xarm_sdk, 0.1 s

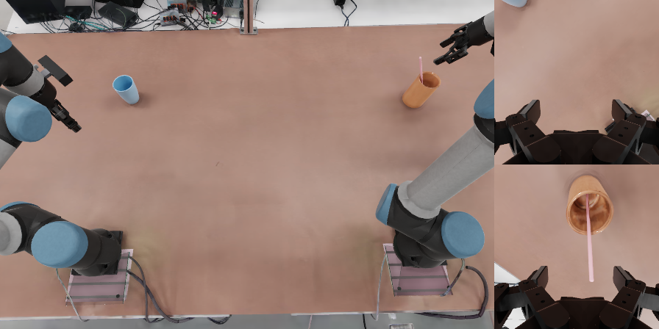R 611 -642 235, 21 38 -90, -87 49 0, 79. L 329 530 324, -1 -1 -100, -68 -74 1, 85. Camera -117 26 1033, 38 0 -92, -2 -100 -1
right.set_servo_cartesian([610.6, -642.3, 235.4, 179.7, 25.8, -119.5])
right.set_gripper_position(791)
left.set_servo_cartesian([328.5, 530.2, 323.5, 179.2, 0.2, -42.6])
left.set_gripper_position(849)

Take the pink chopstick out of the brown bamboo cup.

right.set_servo_cartesian([604.8, -628.5, 222.2, 179.9, 27.6, -118.4])
right.set_gripper_position(580)
left.set_servo_cartesian([328.4, 530.2, 323.4, 179.2, 0.2, -42.6])
